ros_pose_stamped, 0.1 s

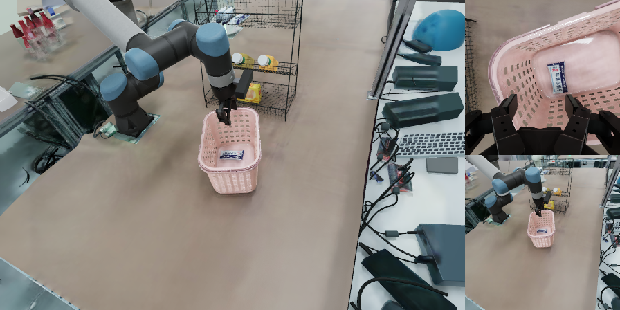R 542 -14 212, -2 17 -99, 9 -98 -17, 62. Camera 883 -595 763, -35 56 -75, 90 42 -11
pose: {position: {x: 0.5418, y: -0.0144, z: 0.2123}, orientation: {x: -0.995, y: -0.048, z: 0.008, w: 0.084}}
gripper: {position: 0.0617}

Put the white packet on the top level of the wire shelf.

pose: {position: {x: 0.5378, y: -0.0356, z: 0.2051}, orientation: {x: -0.991, y: -0.123, z: 0.008, w: 0.058}}
gripper: {position: 0.0616}
